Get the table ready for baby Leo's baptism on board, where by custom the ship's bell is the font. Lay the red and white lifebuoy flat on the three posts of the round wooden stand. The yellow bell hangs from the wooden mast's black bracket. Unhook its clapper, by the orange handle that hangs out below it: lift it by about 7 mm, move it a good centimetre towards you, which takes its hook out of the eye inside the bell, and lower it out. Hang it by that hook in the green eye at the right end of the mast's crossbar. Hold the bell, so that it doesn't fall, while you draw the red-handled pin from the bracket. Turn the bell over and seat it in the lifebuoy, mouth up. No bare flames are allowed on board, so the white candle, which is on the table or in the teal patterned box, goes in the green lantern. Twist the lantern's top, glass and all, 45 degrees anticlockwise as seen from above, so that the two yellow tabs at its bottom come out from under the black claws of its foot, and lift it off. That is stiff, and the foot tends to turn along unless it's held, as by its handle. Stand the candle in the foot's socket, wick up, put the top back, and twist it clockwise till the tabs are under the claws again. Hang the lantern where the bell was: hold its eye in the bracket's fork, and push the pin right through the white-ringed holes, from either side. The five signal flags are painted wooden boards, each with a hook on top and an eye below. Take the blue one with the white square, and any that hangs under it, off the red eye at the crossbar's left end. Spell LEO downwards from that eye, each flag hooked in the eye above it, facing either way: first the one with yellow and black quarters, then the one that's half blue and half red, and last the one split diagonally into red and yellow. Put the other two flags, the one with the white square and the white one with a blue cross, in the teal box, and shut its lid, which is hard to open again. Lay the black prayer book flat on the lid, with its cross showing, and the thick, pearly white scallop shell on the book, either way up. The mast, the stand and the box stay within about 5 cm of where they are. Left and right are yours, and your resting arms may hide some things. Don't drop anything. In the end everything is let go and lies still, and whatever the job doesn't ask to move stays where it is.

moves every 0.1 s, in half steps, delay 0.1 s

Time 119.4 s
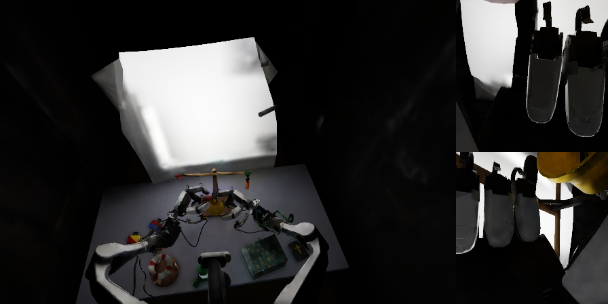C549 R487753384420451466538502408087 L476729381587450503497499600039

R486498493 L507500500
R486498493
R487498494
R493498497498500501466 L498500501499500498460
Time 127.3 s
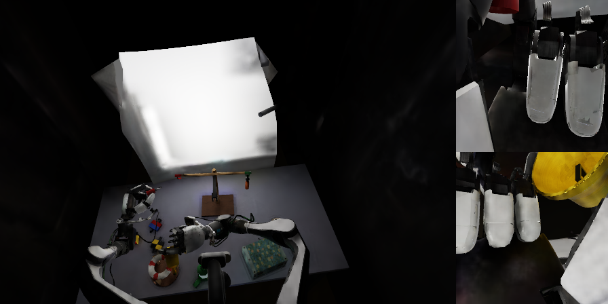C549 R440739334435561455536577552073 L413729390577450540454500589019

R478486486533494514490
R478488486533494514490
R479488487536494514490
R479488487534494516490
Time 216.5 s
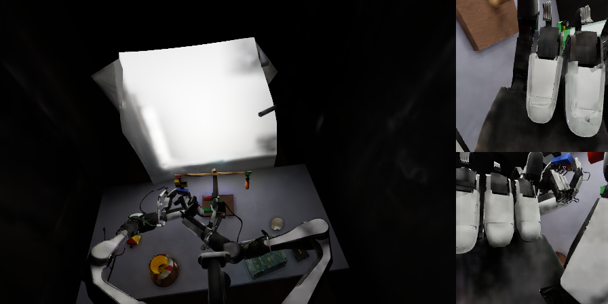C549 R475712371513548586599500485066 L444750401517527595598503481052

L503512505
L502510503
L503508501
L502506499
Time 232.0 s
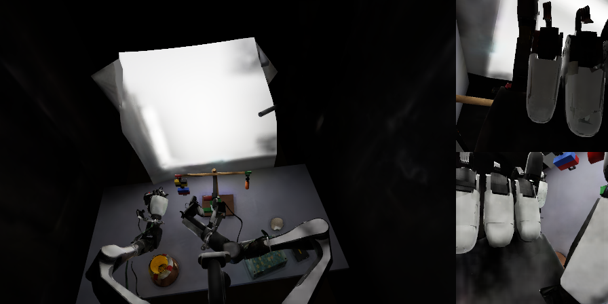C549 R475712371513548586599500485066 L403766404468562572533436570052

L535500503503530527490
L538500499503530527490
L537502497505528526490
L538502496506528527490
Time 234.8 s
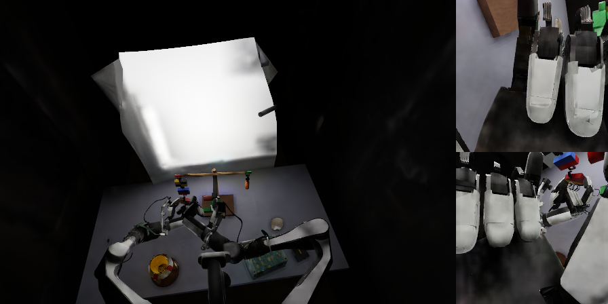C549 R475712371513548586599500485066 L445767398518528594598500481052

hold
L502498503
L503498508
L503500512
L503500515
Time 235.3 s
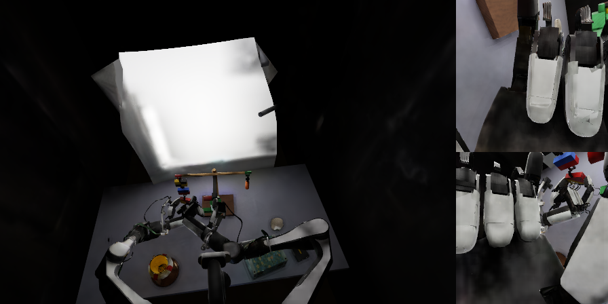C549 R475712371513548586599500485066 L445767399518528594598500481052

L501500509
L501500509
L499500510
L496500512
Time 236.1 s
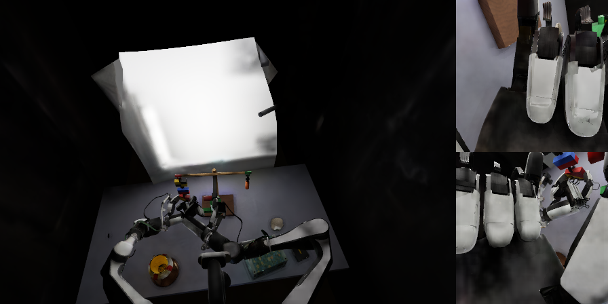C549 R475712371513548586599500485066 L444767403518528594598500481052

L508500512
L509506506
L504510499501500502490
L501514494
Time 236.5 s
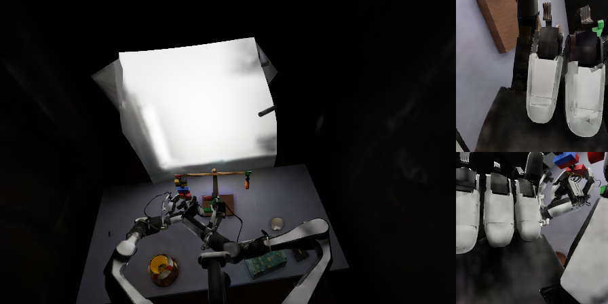C549 R475712371513548586599500485066 L444767405519528594598500481052

L498514494
L499516491
L501514490
L500512493
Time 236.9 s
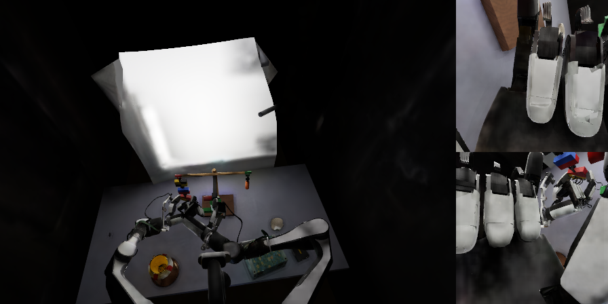C549 R475712371513548586599500485066 L445769404518527594598501481052

L498512497
L498510497
L499508498
L501508497
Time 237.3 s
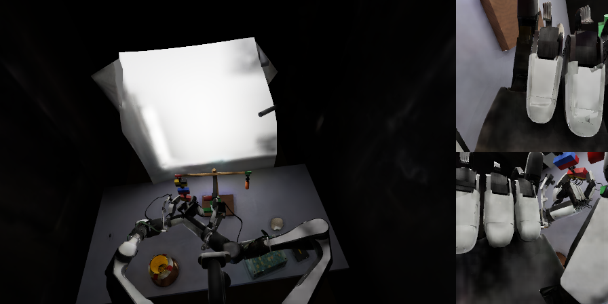C549 R475712371513548586599500485066 L445769403519526595598500481052

L501508497
L501508497
L499508498
L499508498
L501506497
L501506497
L499506498
L499506498
L499504498
L499504498
L501504497
L500500500
hold
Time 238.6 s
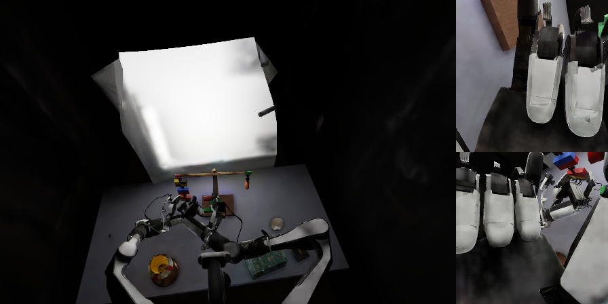C549 R475712371513548586599500485066 L444769403519526595598500481052

hold
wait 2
R515502504496506505500 L500500500500500500524
R531506506493512512500 L502500499500500500524
R551504512491518518500 L498500482500500500516
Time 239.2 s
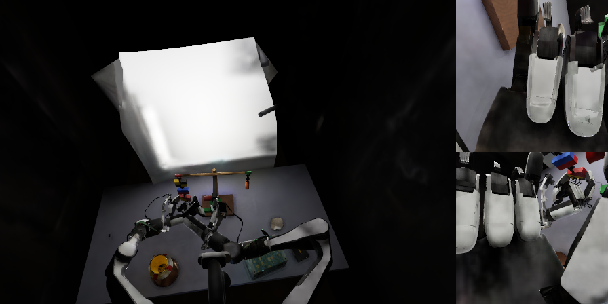C549 R476712371513550586599501484066 L444769403518526595598500481053

R565506514488522522500 L495482467504500495510
R572506517488526525500 L488478457504500495507
R573506516489528524500 L478478457503498498506
R572508514489526524505 L479478473503498498505
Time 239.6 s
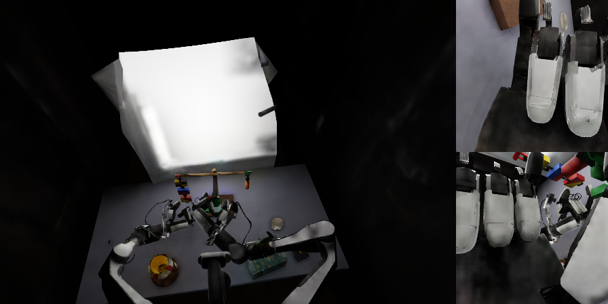C549 R488713374516560578593517468066 L445772396519528594598501480064

R571512513488526525505 L484478487503498498505
R571514513488526525500 L489478495503498498505
R573516512488526525500 L491480497505498497505
R573518512489526524505 L493482500
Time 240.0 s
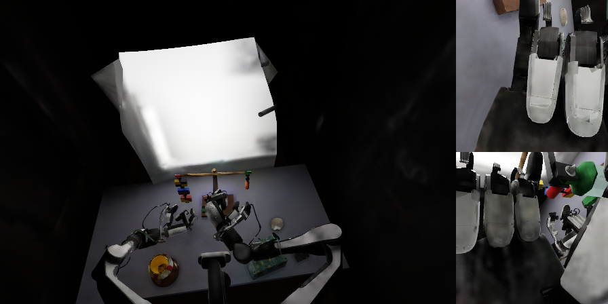C549 R500716376516571569582530451066 L443772392519529594598502480064

R574520511489526524505 L495484503
R575524508488526525505 L494482506
R575526508488526525505 L496480508
R577528507489528524505 L496480508
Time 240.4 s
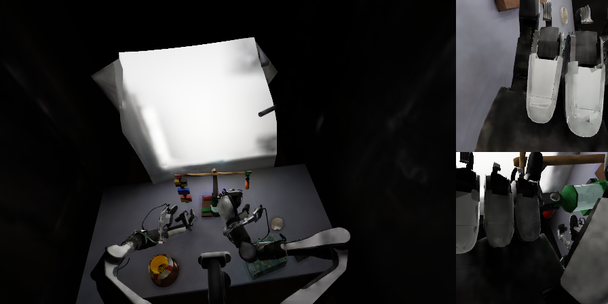C549 R513720377511579560566539435067 L443772391518529594598502480065

R577530504489528524505 L496480508
R577534500489528524505 L496486505
R575534498488528522505 L498492504
R575536498488530522506 L498496501
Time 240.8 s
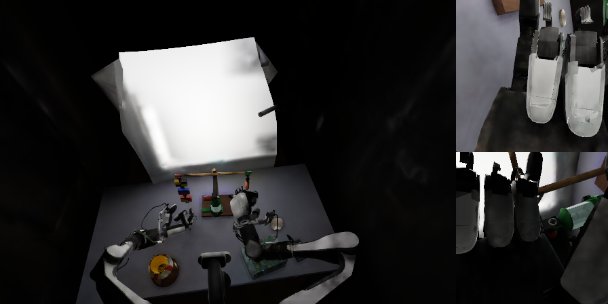C549 R526727378505586551545544422068 L442770391518528594598501481065

R575536498491530523505
R573538495491530523505
R573540490490530521505
R570538487493530522506
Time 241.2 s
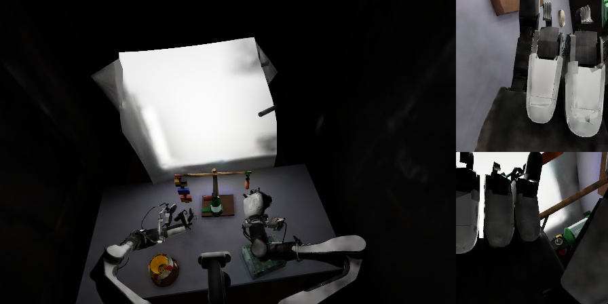C549 R536734376498589545525544414069 L442770391518527594598501481065

R567538485493530522505
R567540482493530522505
R564540481494532521505
R564540481494532521505
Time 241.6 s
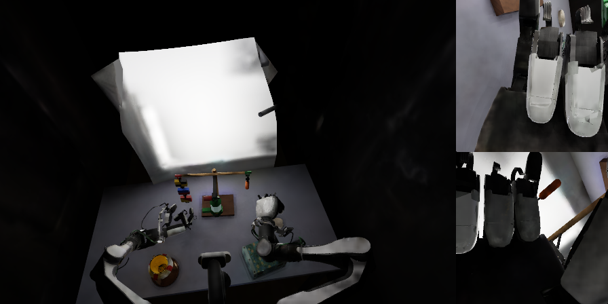C549 R548743373489591540496540409070 L442770391518527594598501481065

R560540479494530521500
R559542477496530519500
R559542477496532519500
R555544475496532519500
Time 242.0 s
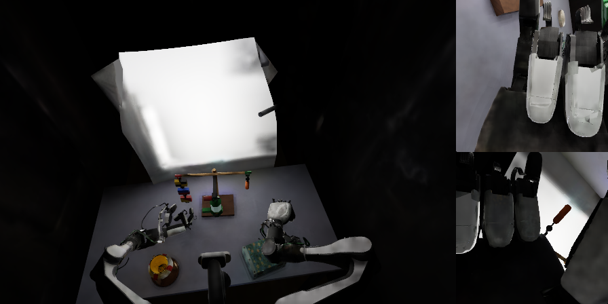C549 R558751368481589540471534411070 L442770391518527594598501481065

R554542476496532519500
R550546474497530517500
R544548473498530518500
R542550470498532518500
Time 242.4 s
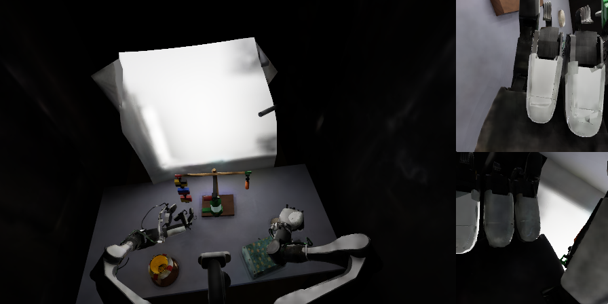C549 R566759364476587543450527418070 L442770391518527594598501481065

R539548469497532517500
R538548467497530517500
R533548466501530519500
R531548460499532517500
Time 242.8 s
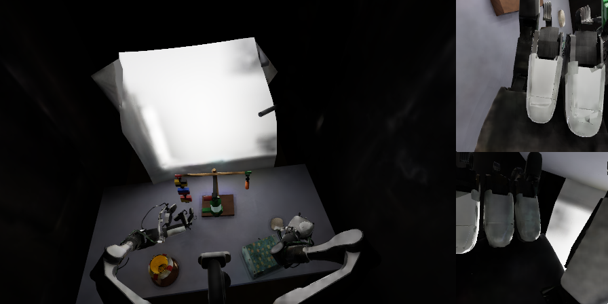C549 R574769358473582550427517434070 L442770391518527594598501481065

R527548461498528516500
R516532473498518511500
R513526477498514508500
R510524479501516509500
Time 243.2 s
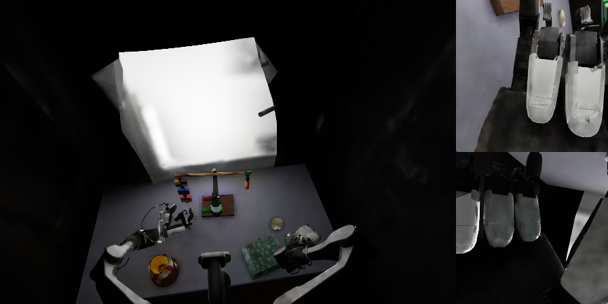C549 R578776352474579556415508448070 L442770391518527594598501481065

R512526475500514507500
R508522480499512506500
R507516486498508504500
R505514489501506504500
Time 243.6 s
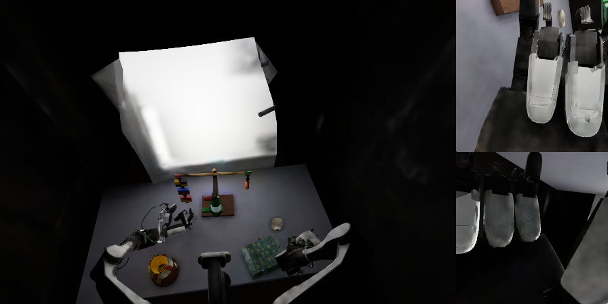C549 R580780349475577559410504456070 L442770391518527594598501481065

R505512489501506504500
R504514488499506503500
R504514488501508504500
R504514488501508504500
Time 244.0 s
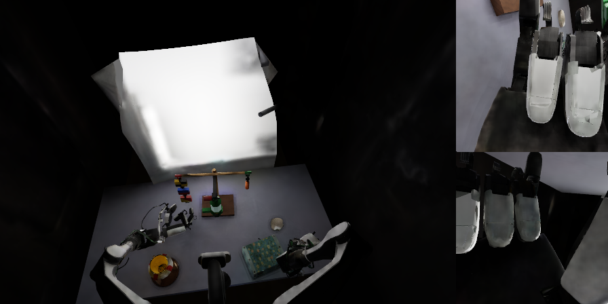C549 R581782347475575561408502460070 L442770391518527594598501481065

R503508491
R499504496
hold
hold
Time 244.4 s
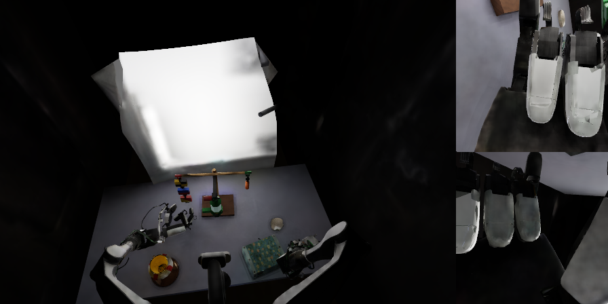C549 R581783346476575562407501463070 L442770391518527594598501481065

R500510500
R500516500
R500526500
R497532499
R497532499
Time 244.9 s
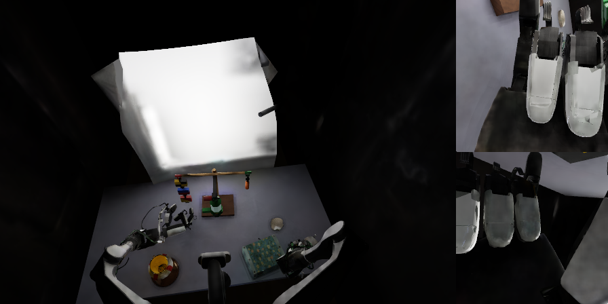C549 R581786346476575562407500464070 L442770391518527594598501481065

R496526498
R499516498500498500465
R499508498500498500465
R502506499497498499475
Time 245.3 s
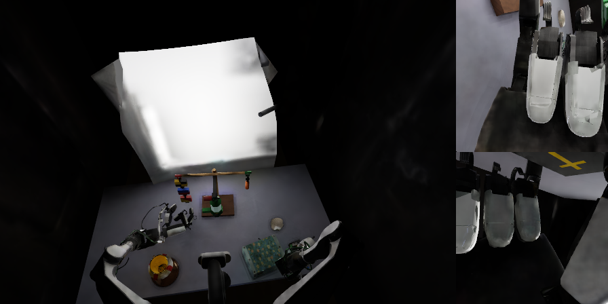C549 R581789346476574562407501463061 L442770391518527594598501481065

R501504497497500499487
R501504497497500499487
R501504497498500501487
R499494496
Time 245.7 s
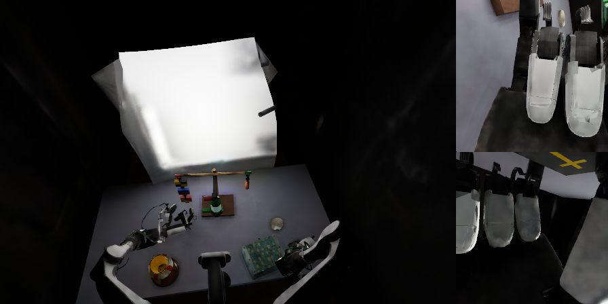C549 R581789346475574562407501462056 L442770391518527594598501481065

R498484497
R498472497
R499460498
R501468504
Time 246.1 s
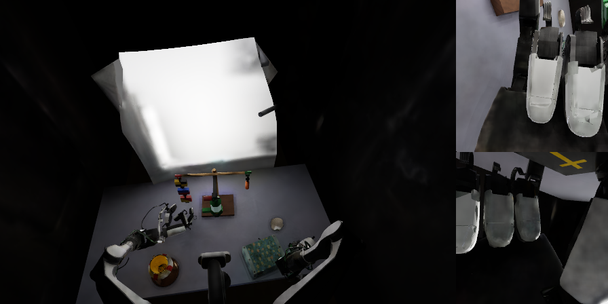C549 R580788345475576560407500462056 L442770391518527594598501481065

R503482508
R502492503
R499496503
hold
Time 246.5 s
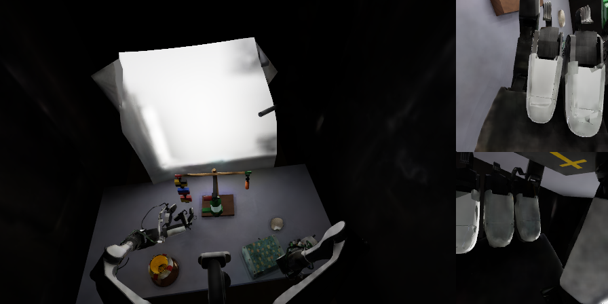C549 R580784346475575561407500462056 L442770391518527594598501481065

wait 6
R498484501501492497490
R498468504501482494490
R493446507504472492490
R488430508506468491490
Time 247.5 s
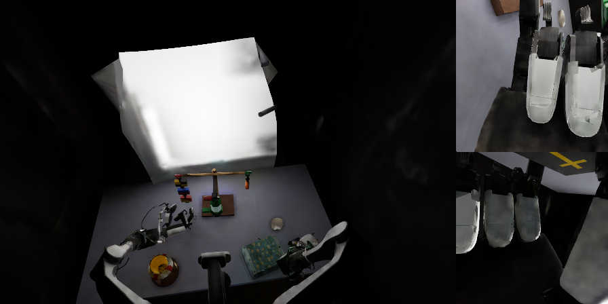C549 R579780347471575559411502455056 L442770391518527594598501481065

R476426507507464493490
R467426508508464494490
R455434501507464496490
R449440496505464497490
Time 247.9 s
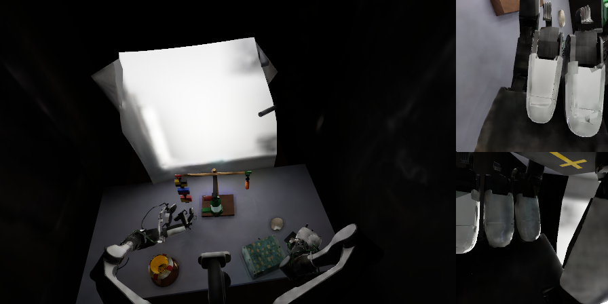C549 R574769348462575555423508436056 L442770391518527594598501481065

R436454490503462501490
R433464487501464502490
R459482489498478501490
R455492487497478502490
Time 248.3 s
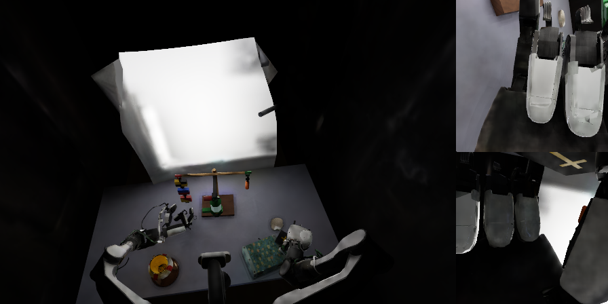C549 R561760346449574544444510418056 L442770391518527594598501481065

R442496481495470503490
R427500477494462506490
R430506470492464506490
R454508478492476503490
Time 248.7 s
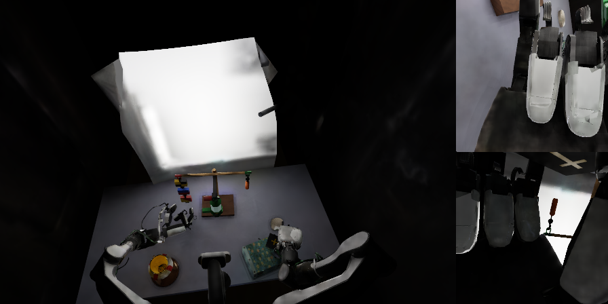C549 R550759344440574530462507408056 L442770391518527594598501481065

R462510479494480502490
R463510481494480502490
R463510481495480503490
R472510483495486503490
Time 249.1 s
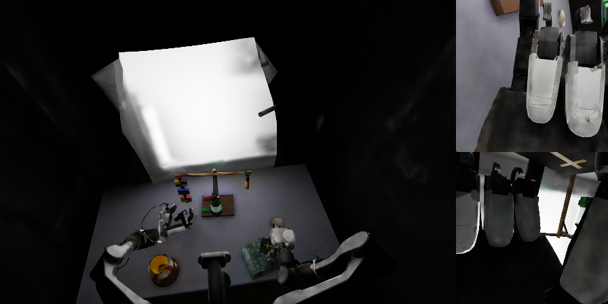C549 R543760341436574520475504403056 L442770391518527594598501481065

R483516489496492501490
R491520494497496499490
R494522494
R495520496498496501490
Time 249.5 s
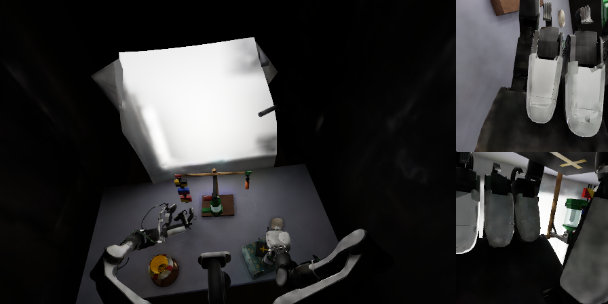C549 R540762338434574514480502402056 L442770391518527594598501481065

R498520497
R499520498
R501520497
R498514497499498498519
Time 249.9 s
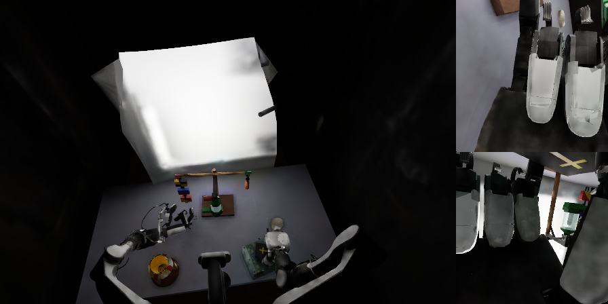C549 R539765338434574513482501402056 L442770391518527594598501481065

R498508497499500498519
R499504498498500501514
R499502498498500501508
R502502499500500500506
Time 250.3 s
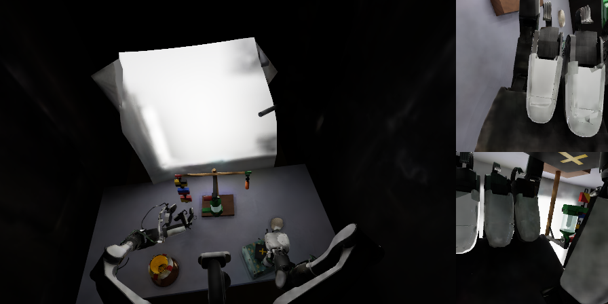C549 R539766338434574513482501402062 L442770391518527594598501481065

R500502500500500500505
R500502500500500500505
R500502500500500500505
R500502500500500500505
hold
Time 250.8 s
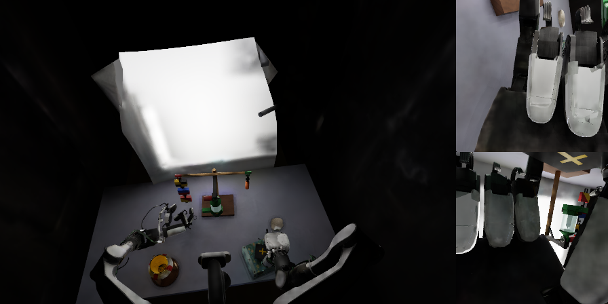C549 R539766338434574513482501402063 L442770391518527594598501481065

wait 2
R499472498
R498446497
R502442511504500499500
R509454525508500497500
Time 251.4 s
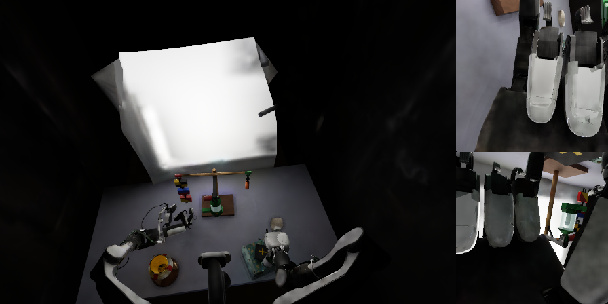C549 R539762337434575511483500401063 L442770391518527594598501481065

R524468547512498492509
R532474563514496488509
R534478566516498487508
R532486570514496486510
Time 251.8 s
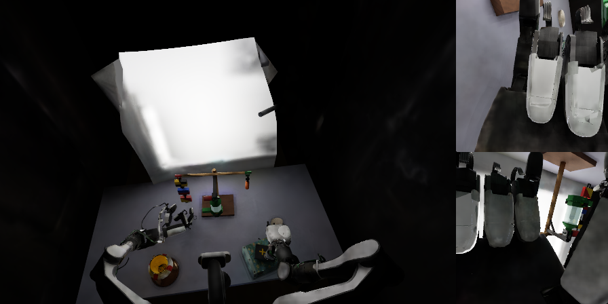C549 R541758343438577513486505401066 L442770391518527594598501481065

R530496571511494483510
R527498569510494486508
R524508565506494487511
R529518565503492483510
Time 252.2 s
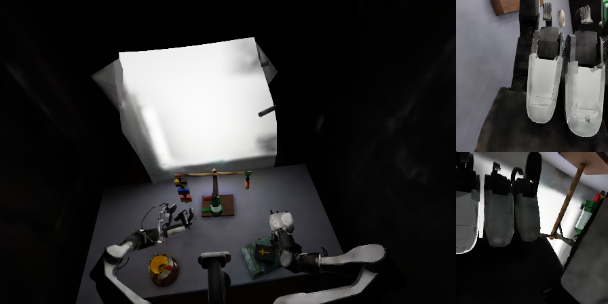C549 R549755356447583519490515402072 L442770391518527594598501481065

R526522564502494484508
R527534559498492482506
R525544555492490481505
R523544545492492481505
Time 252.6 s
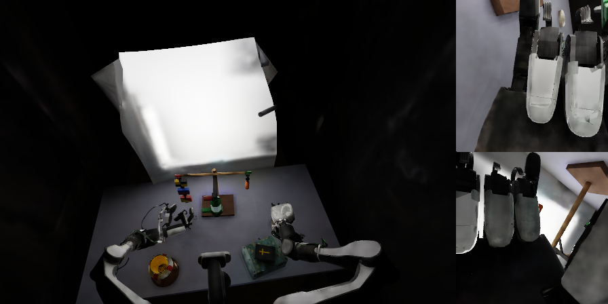C549 R556760369459590516498516401077 L442770391518527594598501481065

R514544532491492487500
R509546518488492489500
R507546510486492490500
R506538508490494492500
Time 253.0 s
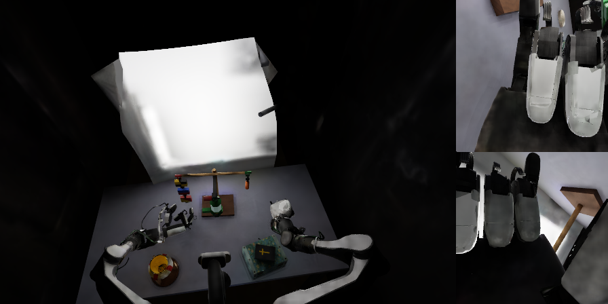C549 R559767374467594509504511401078 L442770391518527594598501481065

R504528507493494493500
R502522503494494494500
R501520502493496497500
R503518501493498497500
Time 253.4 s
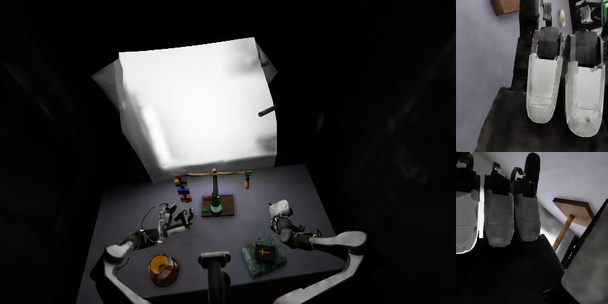C549 R561773376472596502509505401078 L442770391518527594598501481065

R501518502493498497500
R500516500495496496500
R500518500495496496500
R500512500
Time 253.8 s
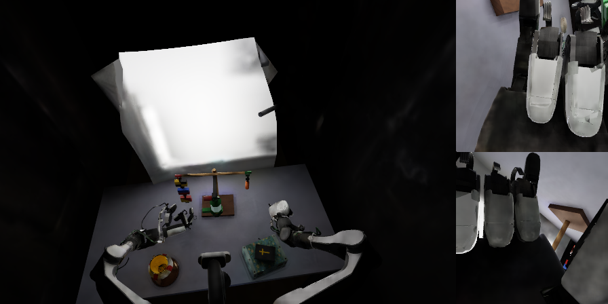C549 R561776376475597498511501401078 L442770391518527594598501481065

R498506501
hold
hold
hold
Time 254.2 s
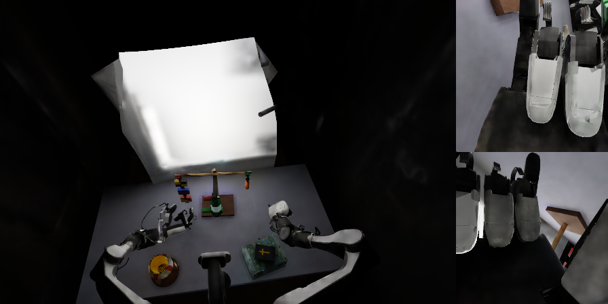C549 R561777376476597497511500401078 L442770391518527594598501481065

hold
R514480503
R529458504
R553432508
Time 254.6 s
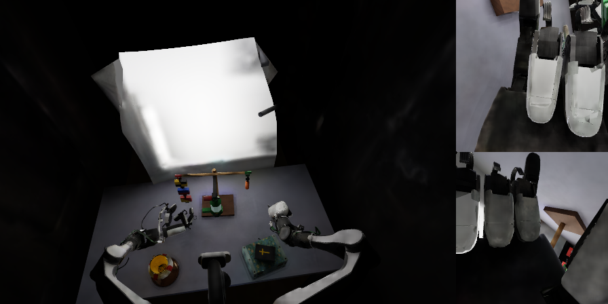C549 R561777375475597494513498401078 L442770391518527594598501481065

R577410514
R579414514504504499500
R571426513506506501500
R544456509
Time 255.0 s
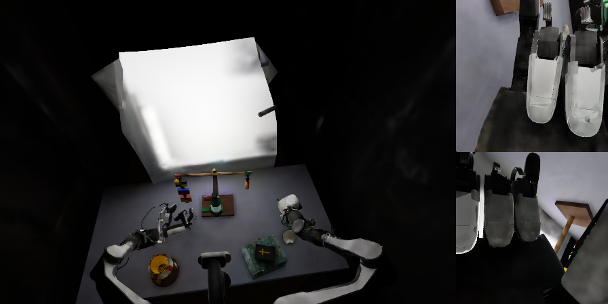C549 R572764377475597495512498401078 L442770391518527594598501481065

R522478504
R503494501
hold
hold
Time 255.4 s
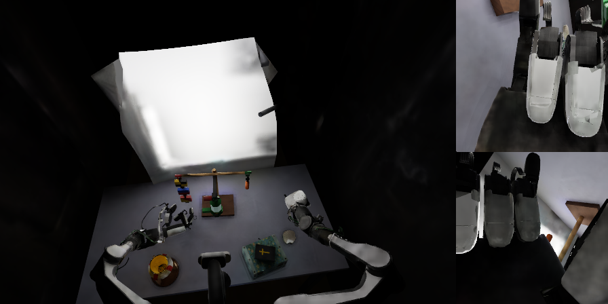C549 R578759379476597498510500400078 L442770391518527594598501481065

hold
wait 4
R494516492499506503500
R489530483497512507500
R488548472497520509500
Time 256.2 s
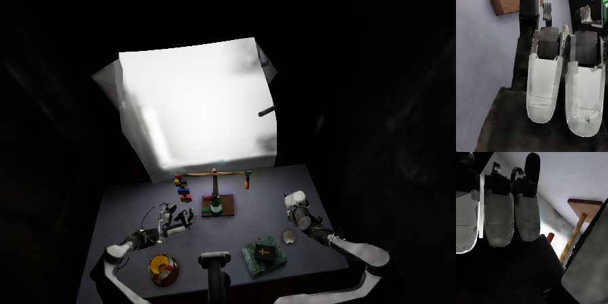C549 R577759378473596499508501400078 L442770391518527594598501481065

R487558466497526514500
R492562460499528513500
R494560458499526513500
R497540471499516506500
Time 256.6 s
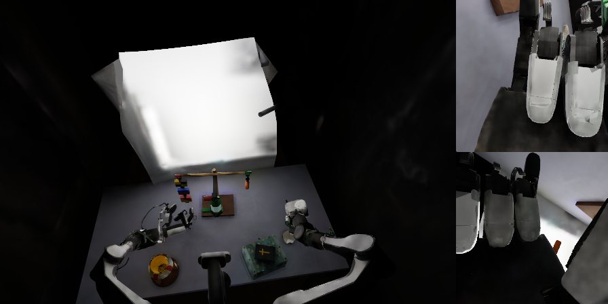C549 R574769372462592506487501401078 L442770391518527594598501481065

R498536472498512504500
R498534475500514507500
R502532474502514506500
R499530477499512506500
